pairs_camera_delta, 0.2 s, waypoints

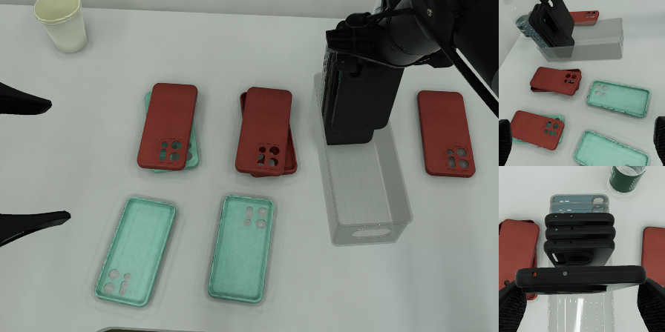R 154 -132 610, -2 2 100, 100 -5 2, 78. L -180 -4 453, 72 -2 69, 25 94 -23, 98. Camera 691, 0 -50 -86

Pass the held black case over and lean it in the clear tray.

R: position x=+0 y=+17 z=+30 rotation rx=-1.2 ry=+0.7 rz=+0.3 grip=-10 | L: rotation rx=-0.1 ry=+0.0 rz=+0.0 grip=+1
